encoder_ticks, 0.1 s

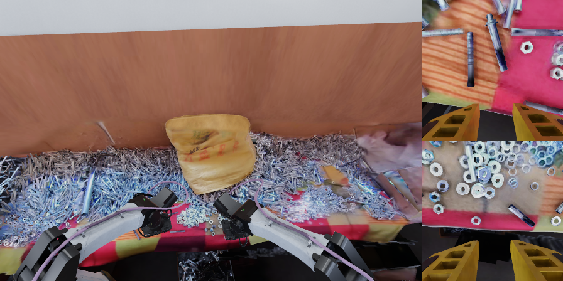R joints 47 93 62 -51 6 32, 225 -96 389, 19 4 -98, 26 -97 1, 30. L joints -32 84 50 -50 -7 -53, 225 194 369, 15 5 -99, 36 -93 0, 30. Camera -63 -19 1189, 69 3 -73, 6 -100 1
2582,3103,2757,1469,2122,2407,30,1684,3006,2613,1482,1966,1448,30

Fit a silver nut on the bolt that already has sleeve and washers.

2583,3103,2757,1469,2122,2407,30,1684,3007,2614,1480,1963,1451,30
